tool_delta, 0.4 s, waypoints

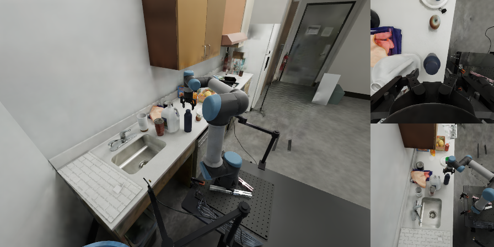R 25 587 1083, 0 100 0, 88 0 -48, 75. Camera 984, 0 57 82, 100 0 0

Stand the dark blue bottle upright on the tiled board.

R501500531500500500492
